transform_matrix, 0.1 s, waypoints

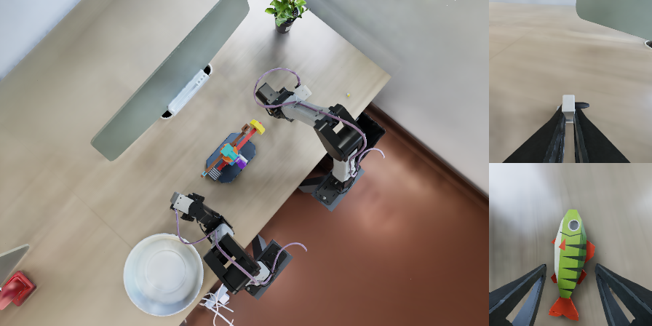R 336 -340 29, -1 -55 -84, -99 14 -8, 68. L 417 236 35, 84 22 -50, 26 -97 0, 10. Camera 240 50 1176, 7 -7 -100, -75 -66 0
right matrix: -0.164 -0.986 -0.013 0.336 -0.826 0.144 -0.545 -0.340 0.540 -0.079 -0.838 0.029; gripper: 0.068
left matrix: 0.483 0.258 0.837 0.417 0.129 -0.966 0.223 0.236 0.866 0.000 -0.500 0.035; gripper: 0.010

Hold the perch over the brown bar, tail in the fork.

right matrix: -0.164 -0.986 -0.011 0.338 -0.825 0.143 -0.546 -0.340 0.541 -0.081 -0.837 0.021
left matrix: 0.486 0.260 0.835 0.417 0.130 -0.966 0.225 0.236 0.864 0.000 -0.503 0.035; gripper: 0.000
